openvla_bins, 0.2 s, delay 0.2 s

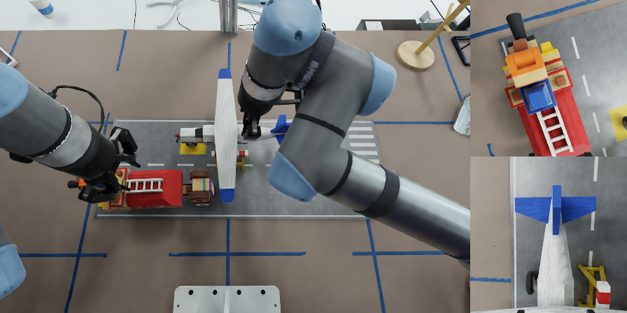R 26 -86 586, -14 25 96, 2 97 -25, 61. L -220 40 492, 7 34 94, 30 -91 30, 49. Camera 691, 1 -35 -94

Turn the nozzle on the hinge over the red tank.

128 128 128 128 128 128 179 112 127 124 145 167 190 141
